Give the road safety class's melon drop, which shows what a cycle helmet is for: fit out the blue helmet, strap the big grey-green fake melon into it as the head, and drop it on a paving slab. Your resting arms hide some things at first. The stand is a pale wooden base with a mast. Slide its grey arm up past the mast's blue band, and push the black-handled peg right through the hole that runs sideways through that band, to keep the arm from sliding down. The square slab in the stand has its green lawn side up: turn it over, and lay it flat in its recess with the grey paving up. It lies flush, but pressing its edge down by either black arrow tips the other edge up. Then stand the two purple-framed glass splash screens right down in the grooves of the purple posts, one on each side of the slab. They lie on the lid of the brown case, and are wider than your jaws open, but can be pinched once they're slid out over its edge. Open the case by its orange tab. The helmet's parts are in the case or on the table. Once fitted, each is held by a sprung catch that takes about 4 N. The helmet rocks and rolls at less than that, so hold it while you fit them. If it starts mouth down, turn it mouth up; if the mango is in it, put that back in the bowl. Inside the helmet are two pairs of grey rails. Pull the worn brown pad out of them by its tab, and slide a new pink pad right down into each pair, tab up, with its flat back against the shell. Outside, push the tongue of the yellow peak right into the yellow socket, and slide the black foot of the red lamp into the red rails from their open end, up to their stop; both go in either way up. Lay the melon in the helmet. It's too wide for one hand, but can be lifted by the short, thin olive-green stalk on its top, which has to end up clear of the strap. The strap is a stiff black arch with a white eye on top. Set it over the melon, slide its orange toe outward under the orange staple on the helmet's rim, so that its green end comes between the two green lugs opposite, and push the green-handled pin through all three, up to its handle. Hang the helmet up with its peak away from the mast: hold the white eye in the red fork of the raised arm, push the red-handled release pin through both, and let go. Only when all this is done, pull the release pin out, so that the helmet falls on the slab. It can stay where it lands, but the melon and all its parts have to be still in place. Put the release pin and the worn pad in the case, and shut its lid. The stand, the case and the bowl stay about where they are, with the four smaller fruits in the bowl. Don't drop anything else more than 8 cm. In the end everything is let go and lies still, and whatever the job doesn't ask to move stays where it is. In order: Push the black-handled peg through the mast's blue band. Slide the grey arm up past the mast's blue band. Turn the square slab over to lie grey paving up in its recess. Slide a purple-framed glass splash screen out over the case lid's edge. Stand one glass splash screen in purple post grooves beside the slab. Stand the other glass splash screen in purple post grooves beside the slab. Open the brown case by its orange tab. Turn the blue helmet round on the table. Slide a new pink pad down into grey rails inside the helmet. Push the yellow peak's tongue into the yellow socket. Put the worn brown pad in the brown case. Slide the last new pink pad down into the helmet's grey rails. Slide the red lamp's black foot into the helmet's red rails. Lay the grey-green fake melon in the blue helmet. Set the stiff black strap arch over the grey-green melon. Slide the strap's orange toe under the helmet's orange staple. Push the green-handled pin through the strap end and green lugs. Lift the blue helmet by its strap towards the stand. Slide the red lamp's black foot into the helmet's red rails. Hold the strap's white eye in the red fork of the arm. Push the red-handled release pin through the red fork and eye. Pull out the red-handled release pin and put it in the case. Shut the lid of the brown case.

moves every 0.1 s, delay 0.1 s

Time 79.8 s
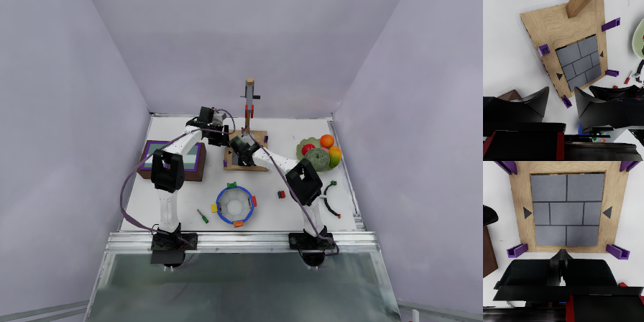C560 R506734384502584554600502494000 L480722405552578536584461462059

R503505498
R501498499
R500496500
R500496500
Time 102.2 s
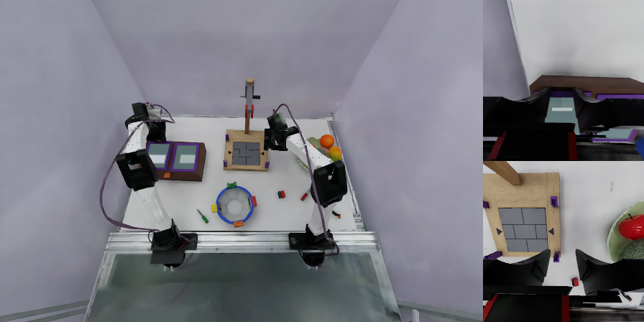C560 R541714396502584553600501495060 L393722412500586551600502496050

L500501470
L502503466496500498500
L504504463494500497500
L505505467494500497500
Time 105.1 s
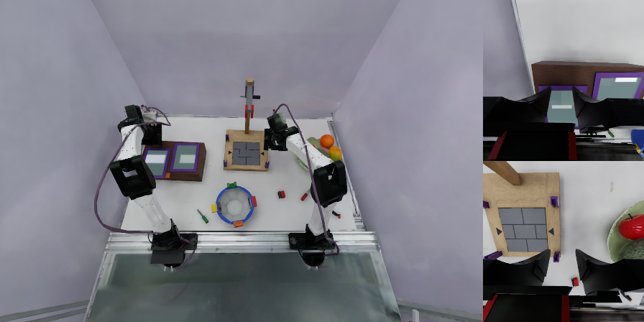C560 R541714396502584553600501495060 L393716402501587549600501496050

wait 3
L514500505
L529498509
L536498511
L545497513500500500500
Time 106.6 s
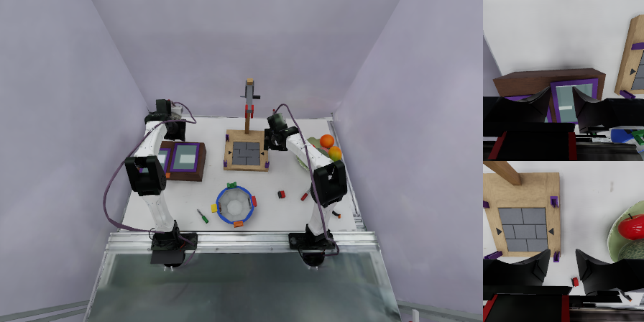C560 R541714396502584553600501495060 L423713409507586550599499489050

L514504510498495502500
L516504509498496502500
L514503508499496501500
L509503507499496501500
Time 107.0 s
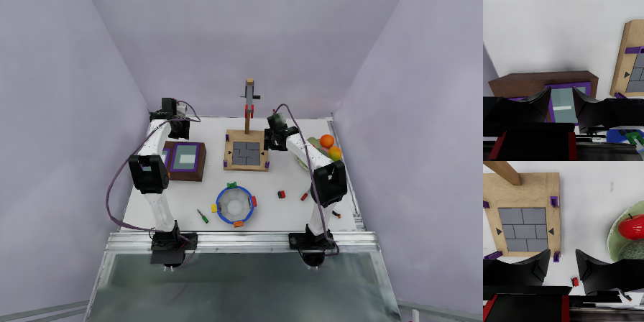C560 R541714396502584553600501495060 L427713411506587550599499490050

L507503506499496501500
L507503507499496502500
L509503508499496502500
L508504507499496502500
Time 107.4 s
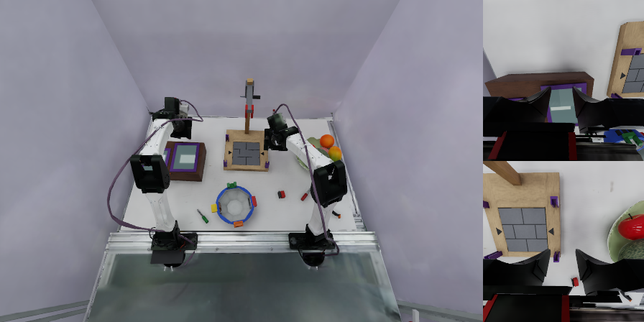C560 R541714396502584553600501495060 L430713411506586550600499490050

L505504506499496502500
L501504505498496502500
L499504505499496502500
L499504505499496502500
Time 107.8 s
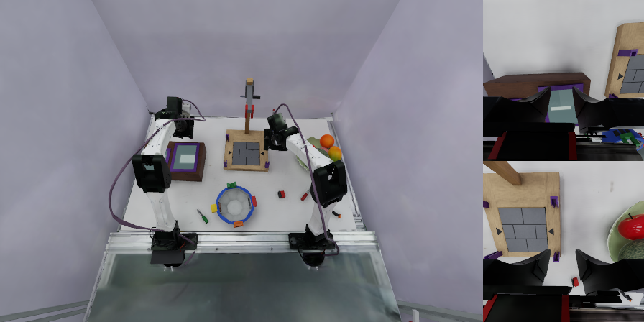C560 R541714396502584553600501495060 L431713412506587550600499490050

L499505504499497502500
L499504504499497501500
L500502503
hold
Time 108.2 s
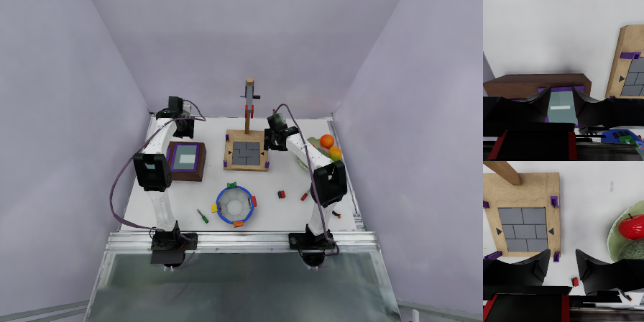C560 R541714396502584553600501495060 L431714413503587549600500493050

hold
hold
hold
hold
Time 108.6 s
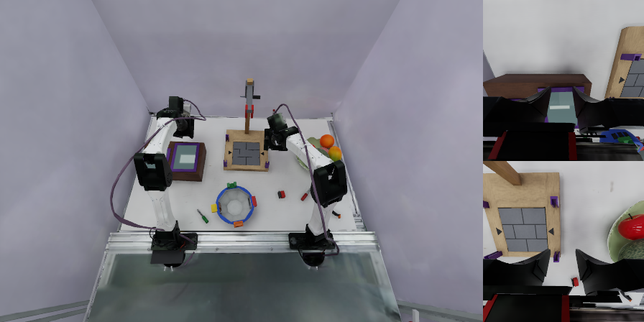C560 R541714396502584553600501495060 L431714413503587549600500494050

L499505503502499500500
L499511507504497500500
L498519503502497500500
L498527498500497500500
L499522497
L499515500
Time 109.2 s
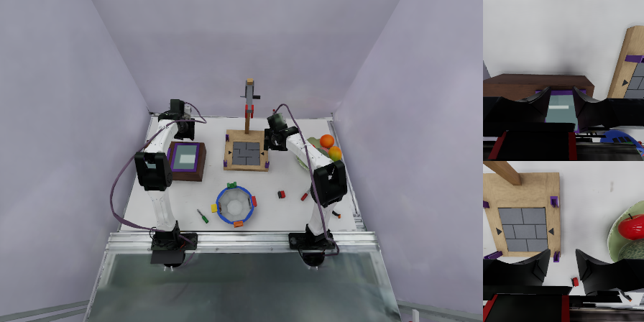C560 R541714396502584553600501495060 L431719412501588548600501496050

L499507503
L499505504503499500500
L499506499
L499506493
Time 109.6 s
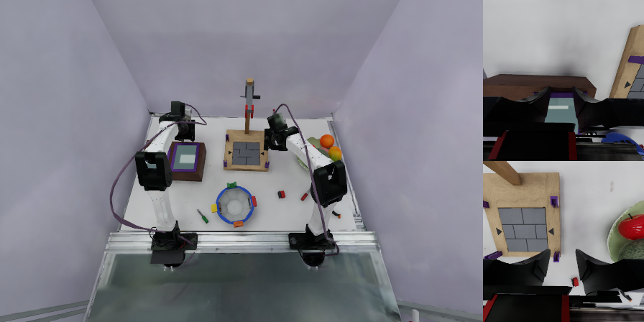C560 R541714396502584553600501495060 L431721413501587549600500497050

L499505485
L499500479
L498500473
L498501469
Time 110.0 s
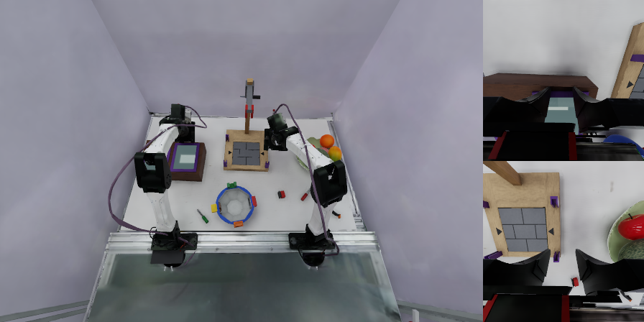C560 R541714396502584553600501495060 L431722410501587550600501497050

L498504464497500500500
L498504463495500500500
L498506465494500500500
L498491480497500500500
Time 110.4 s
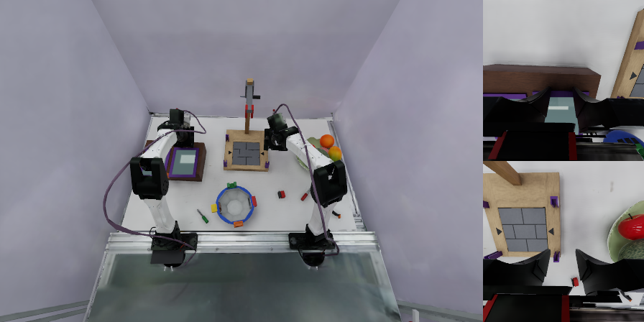C560 R541714396502584553600501495060 L430722403501587550600501497050

L499477492499500500500
L499477495
L499479497
L499489496
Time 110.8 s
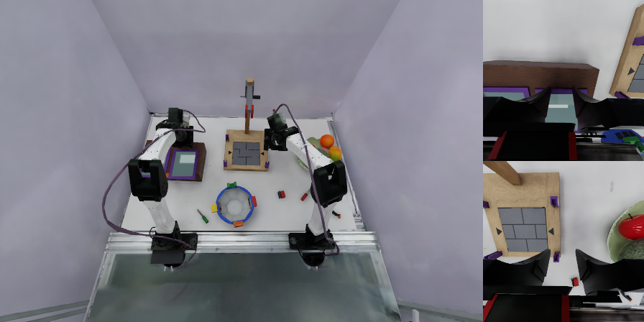C560 R541714396502584553600501495060 L430718402501587549600501497050

L499495494
L499494496
L499494497
L499493498
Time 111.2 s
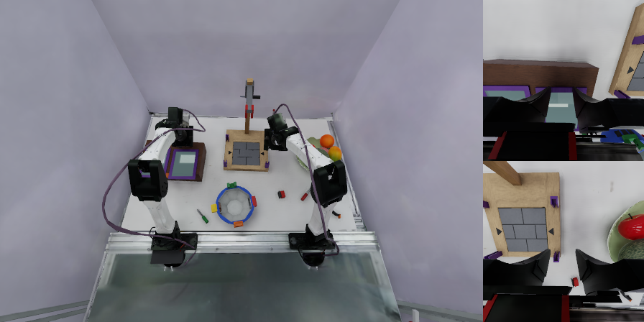C560 R541714396502584553600501495060 L430718401501588547600501497050

L499493498
L499494499
L499497499
hold
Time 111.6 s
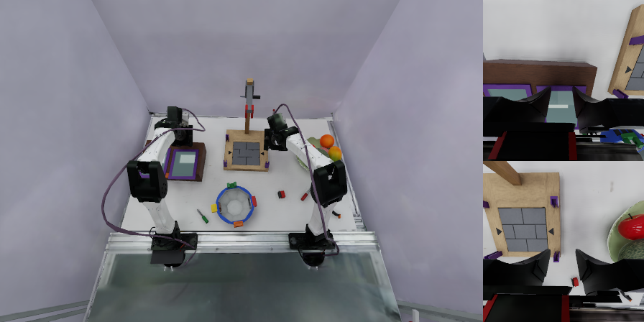C560 R541714396502584553600501495060 L430716401501587549600501497050

L499504499
L499504499
L499504499
L499504499
L500504499
L500504499
L500503499
hold
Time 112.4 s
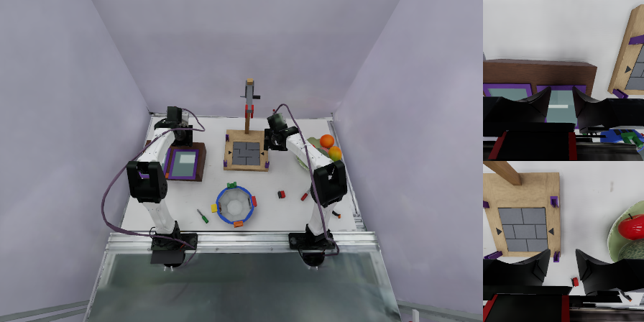C560 R541714396502584553600501495060 L430716400501587549600501497050

hold
hold
L500498486501497494484
L499494472502494489484
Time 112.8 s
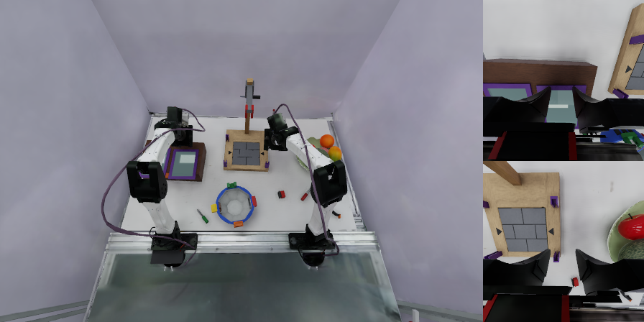C560 R541714396502584553600501495060 L430717400501588548600501497046

L499492470503493488488
L499481471507491484500
L500478474509489482500
L502485477507491483500
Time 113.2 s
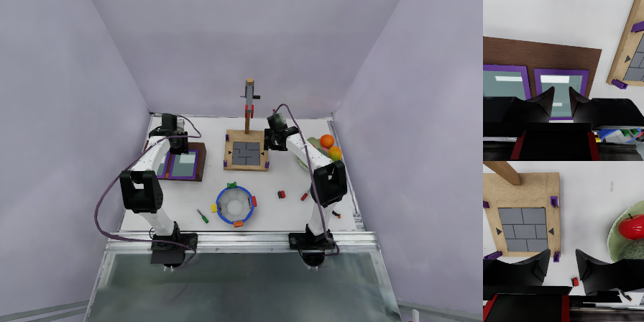C560 R541714396502585553600501495060 L429716388505587548600492504034

L503486473506491481500
L504486473506491480500
L505489476505492482500
L504486472505491481500
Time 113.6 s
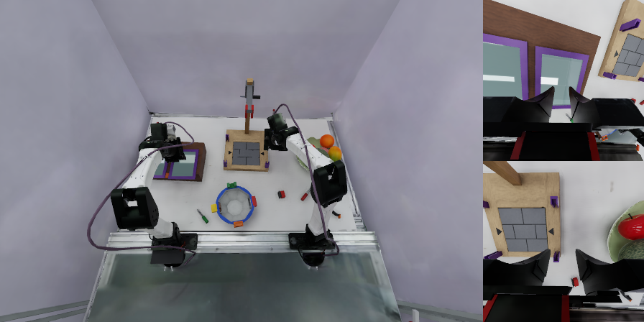C560 R541714396502585553600501495060 L428713377513584552596477514034

L505484471506491480500
L505489474504493482500
L504489472504492481500
L505489471504492478500
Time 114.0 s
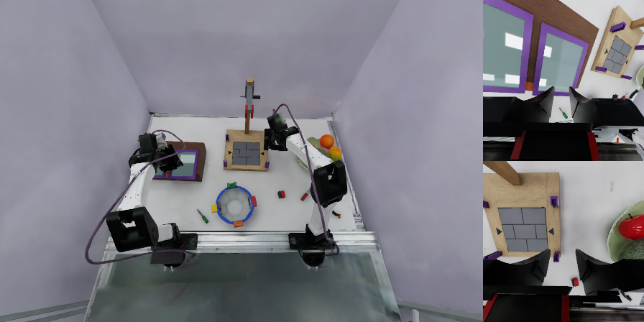C560 R541714396502585553600501495060 L427709368519579558590463522034

L505496467503490475500
L505496468504489474500
L508498475505490473500
L508500481505490472500
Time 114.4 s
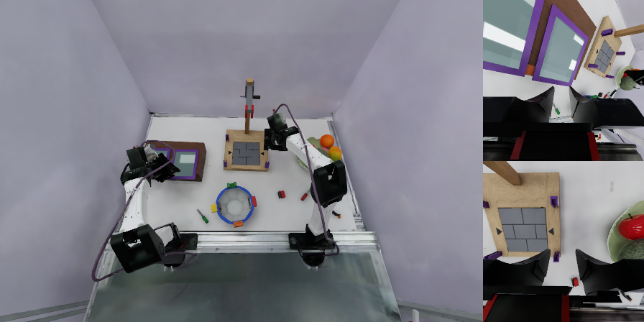C560 R541714396502585553600501495060 L426709357525573564578446532034

L507503488506490472500
L506503494507490473500
L505504499508491473500
L504503503509491474500
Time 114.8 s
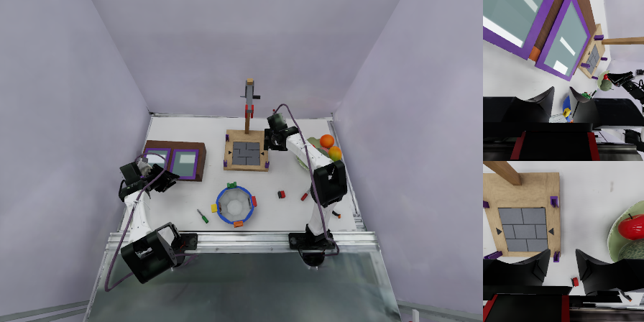C560 R541714396502585553600501495060 L426713351532564570555428541034

L503504506509491474500
L502504508510490475500
L501502509510491476500
L500499509510491479500
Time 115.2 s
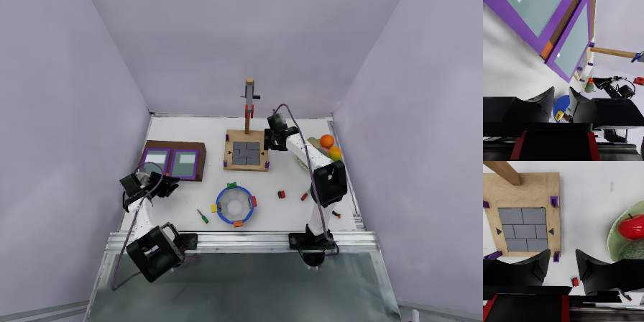C560 R541714396502585553600501495060 L427718351535555576534417545034

L499496509510493482500
L499493508508496487500
L499494507507497488500
L499495507507497489500
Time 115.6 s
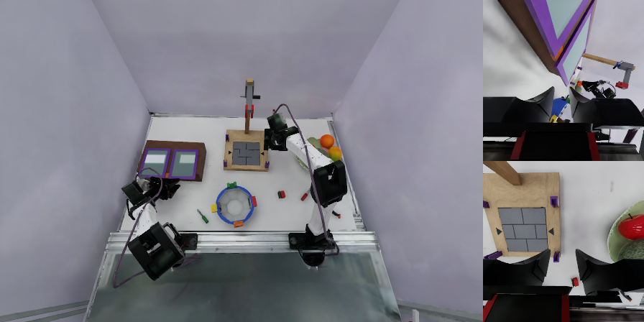C560 R541714396502585553600501495060 L427720352535546582517411543034

L500500505506497487500
L500502503505496487500
L499497504505498490500
L499493504506499494500
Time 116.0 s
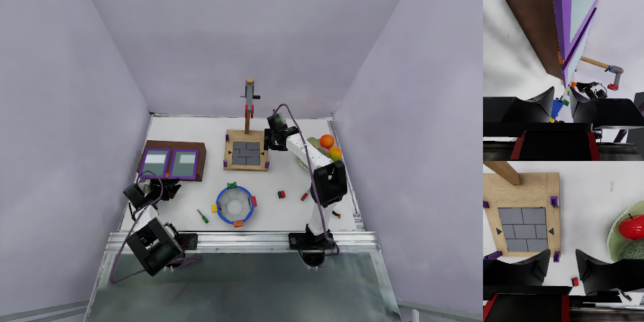C560 R541714396502585553600501495060 L426723352534542584505410542034

L499490504505501496500
L500493503504502497500
L501495501503502497500
L502496501502502497500
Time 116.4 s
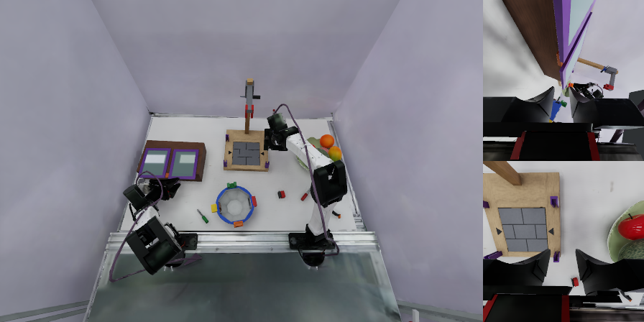C560 R541714396502585553600501495060 L426722353533538586503408540034

L502496500502502498500
L502497500
hold
hold
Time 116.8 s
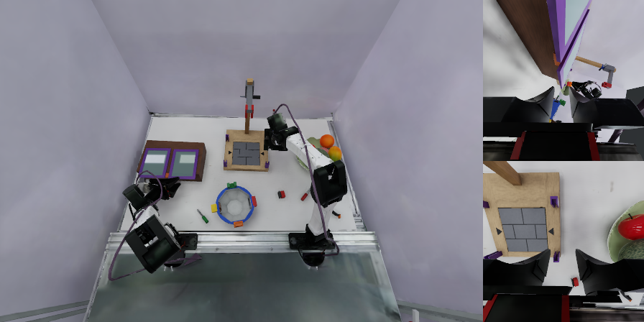C560 R541714396502585553600501495060 L426720353536536586502407538034

hold
hold
hold
L499503506
L499506511
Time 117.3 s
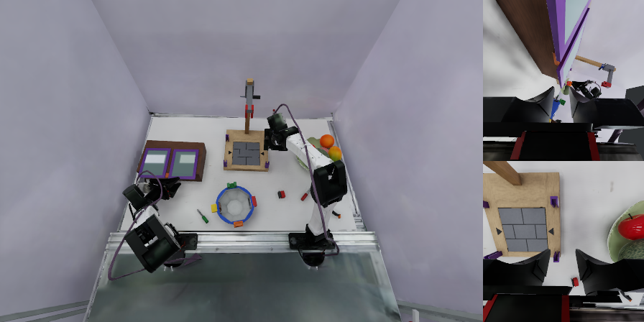C560 R541714396502585553600501495060 L426720353536536586501407538034

L499506512
L499504514
L498502514501498503500
L497502515501498503500
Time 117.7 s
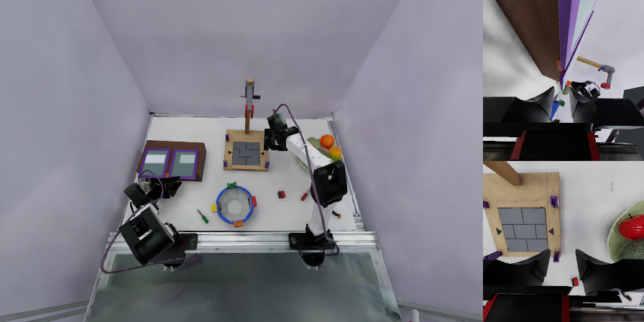C560 R541714396502585553600501495060 L427722356538535586499408538034

L496502513501498503500
L496501513501498503500
L496500514501498504500
L496500515501498504500
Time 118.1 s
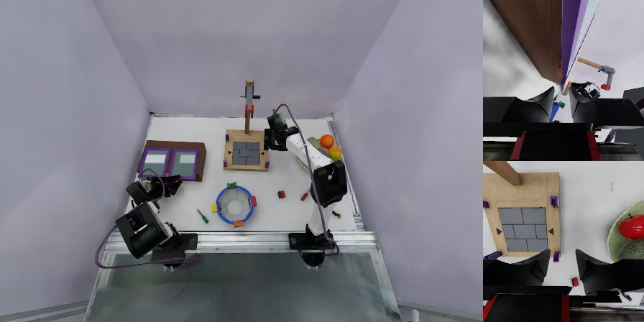C560 R541714396502585553600501495060 L427724358538535585499408539034

L495499514501498504500
L494497513501497504500
L494495511502497504500
L495495510502498504500
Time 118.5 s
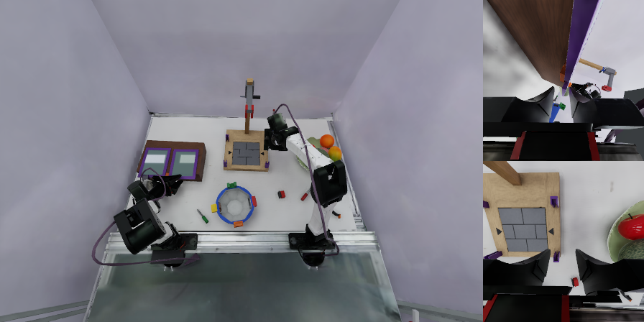C560 R541714396502585553600501495060 L427725359538536585499408539034

L495495509502498504500
L496496509501499504500
L496496507501499503500
L496497506
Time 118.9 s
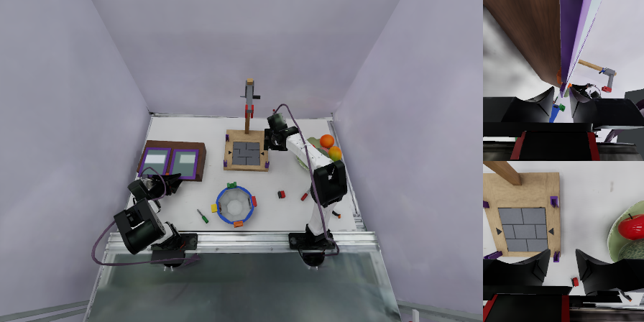C560 R541714396502585553600501495060 L426724360536536586500408539034

L498500502
hold
hold
hold
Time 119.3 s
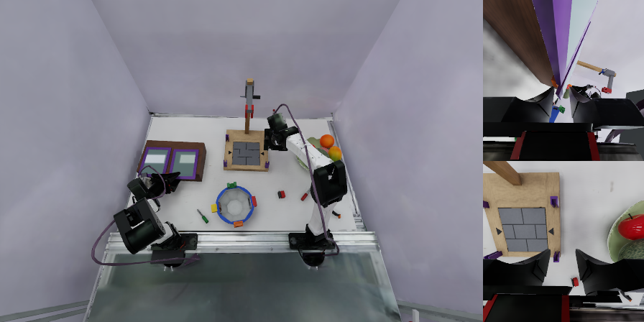C560 R541714396502585553600501495060 L426724362535536586501408538034

hold
L501500499500500500465
L501500499500500500466
L501500499500500500477
L501505497497499499487
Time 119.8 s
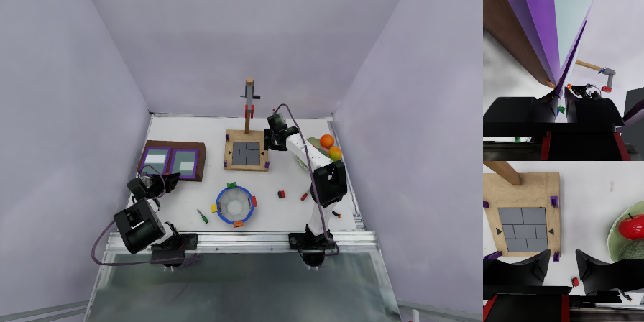C560 R541714396502585553600501495060 L426722362535534587502407536014

L501505497497499499487
L501505497497499499487
L501505497497499499490
L501505497497499499490
L501505497
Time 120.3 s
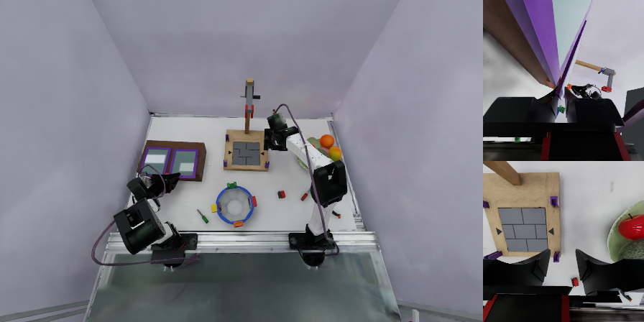C560 R541714396502585553600501495060 L426722362535534587502407536013

L501505497
L501505497
L501505498
L501505498
L501505498
L501504498
L501504498
L501504498
L501504498
L501503498
L501504498
L501503498
L501503498
L501503498
L501503498
L501503498
L501503499
L501503499
L501503499
L501503499
L501503499
R510493493500501505500 L501493500
R521486485501501511500 L501483501
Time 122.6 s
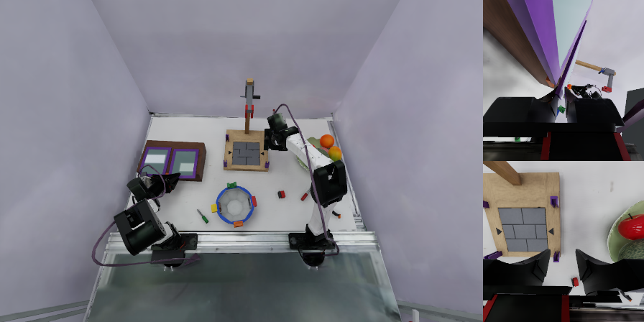C560 R541714396502585553600501495060 L426722362535535587502407536013

R524483483501502513500 L501480501
R526471483504502517500 L500473505
R521464485507500519500 L499467510
R514473485506499518500 L498466511503502499490
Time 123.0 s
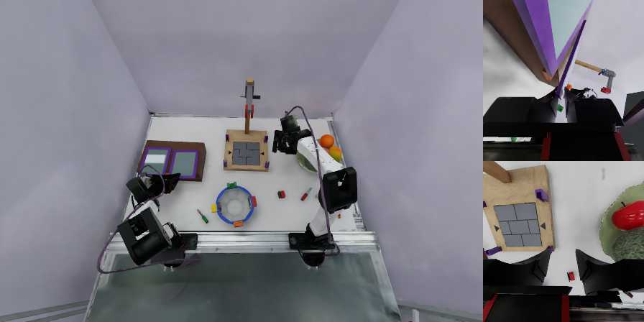C560 R551712390496585552599511489060 L426720361534539586501409541013

R517476482505499518500 L498458513505502500490
R518475483505498519500 L497449514507502501490
R514478484504497517500 L497448514509502502490
R515476485504497517500 L510446516511503507490
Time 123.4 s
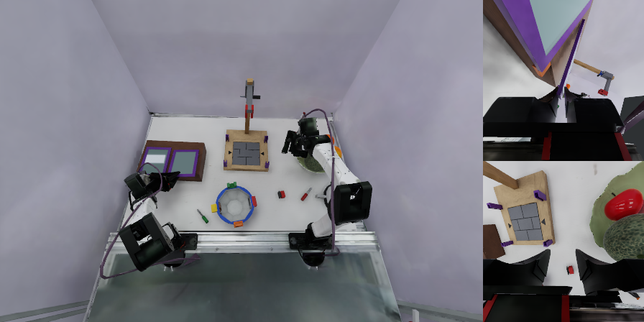C560 R560706385485582555595527485060 L427715361535543583499411546012

R511477484504496516500 L522449518513505512489
R512480480503496517500 L533448520513506517490
R509485482502496513500 L526452519514505514491
R500489486501495509500 L524453520514504515492
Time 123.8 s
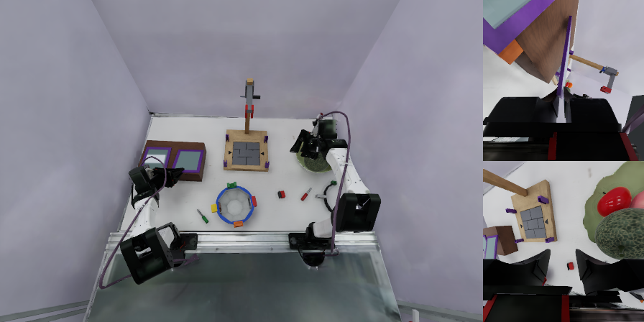C560 R568699381476577559590541483060 L434709363536545582508411546008

R491494491501494506500 L524453521514503516493
R490497493500494504500 L532449522515504518494
R491498494501495503500 L524453520515503514494
R492498495501495502500 L523453521516502515494
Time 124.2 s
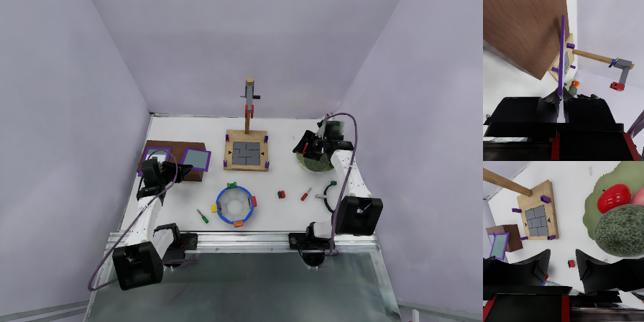C560 R568698380472575559588545484060 L445705364535550579523414545006

R494498496501496501500 L525450524518502516495
R496497498 L531445527519503518495
R498497499 L538445530520505518495
R499498499 L538441534523504516495
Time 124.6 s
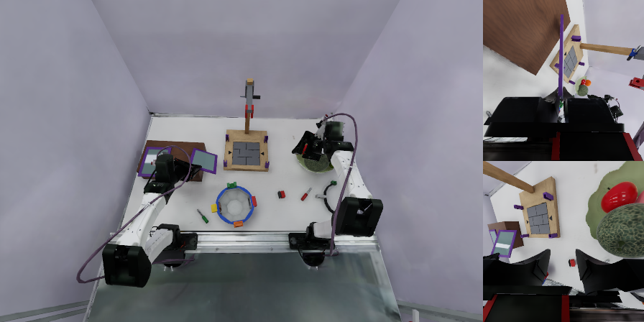C560 R567698379469575559588547487060 L455706364531559575541421546006

L526438535525502510495
L515434535527500502495
L506430535528498496495
L506427536529499493495
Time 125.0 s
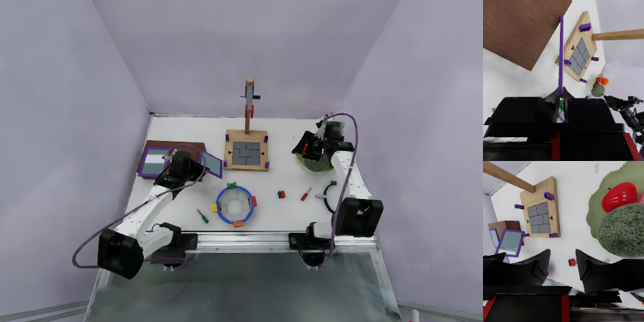C560 R567697378468574559588547488060 L461709363525566570557431545006

L506427536528499492495
L506427535528499492495
L508429534527499492495
L520436532526502496495
